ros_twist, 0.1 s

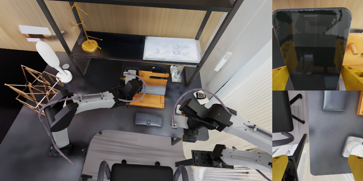R 125 -214 151, 10 18 -98, 99 -4 10, 93. L 394 66 156, 91 -6 -41, -5 -100 4, 78. Camera -87 14 842, 51 3 -86, 6 -100 0

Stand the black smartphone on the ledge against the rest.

right_twist: {linear: {x: 0.000, y: 0.000, z: 0.000}, angular: {x: 0.00, y: 0.00, z: 0.00}}
right_gripper: {position: 0.094}
left_twist: {linear: {x: 0.000, y: 0.000, z: 0.000}, angular: {x: 0.00, y: 0.00, z: 0.00}}
left_gripper: {position: 0.065}
